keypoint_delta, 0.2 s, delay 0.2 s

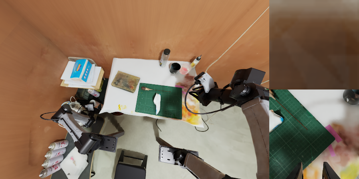R 270 483 165, -36 82 44, 79 2 61, 25. L -481 944 196, -2 53 85, 100 0 2, 97. Camera 643, -7 93 36, 100 7 0

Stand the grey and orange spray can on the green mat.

R500500500496499497503500503 L500503502498503502489504494
